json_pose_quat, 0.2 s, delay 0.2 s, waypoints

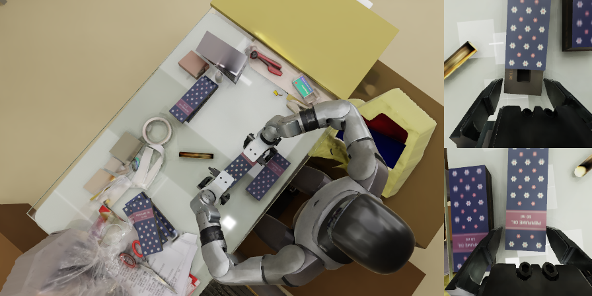R 247 -51 18, 1 48 -88, 99 -10 -4, 71. L 269 105 16, -5 -42 -91, -100 9 1, 70. Camera 239 115 1131, 9 -10 -99, -78 -63 -1
{"right": {"position": [0.247, -0.051, 0.018], "rotation": [0.181, -0.720, -0.648, -0.169], "gripper": 0.071}, "left": {"position": [0.269, 0.105, 0.016], "rotation": [0.162, 0.658, -0.721, 0.143], "gripper": 0.070}}

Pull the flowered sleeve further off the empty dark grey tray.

{"right": {"position": [0.252, -0.054, 0.019], "rotation": [0.168, -0.720, -0.649, -0.177], "gripper": 0.065}, "left": {"position": [0.269, 0.104, 0.016], "rotation": [0.160, 0.658, -0.722, 0.145], "gripper": 0.063}}
